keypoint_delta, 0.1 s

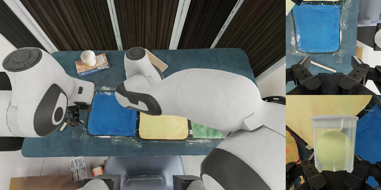R -39 748 336, -3 100 -2, -72 -3 -69, 70. L -238 562 187, -2 100 2, -3 1 -100, 85. Camera 877, -1 91 41, 100 1 0

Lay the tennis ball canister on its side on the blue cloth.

R465500488477498478535503531
